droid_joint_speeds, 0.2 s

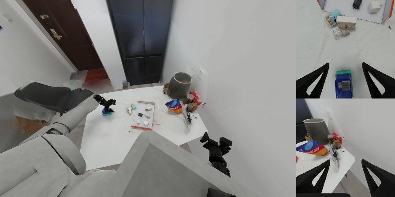R joints 31 -4 -2 127 -4 -26 -1, 444 -245 314, 94 -1 -34, 0 -100 2, 89. L joints -30 45 20 -78 -6 -1 65, 313 612 109, 27 -38 -88, -82 -57 0, 88. Torso joints -137. Base. Head 31 55. Camera 121 80 909, 50 29 -81, 51 -86 2

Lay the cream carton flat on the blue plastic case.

[0.00, 0.00, 0.00, 0.00, 0.00, 0.00, 0.00, 0.01, 0.42, -0.24, -0.22, 0.20, 0.35, -0.49, 0.16, 0.02, 0.000, 0.000, 0.000, 0.00, 0.00, 0.00]
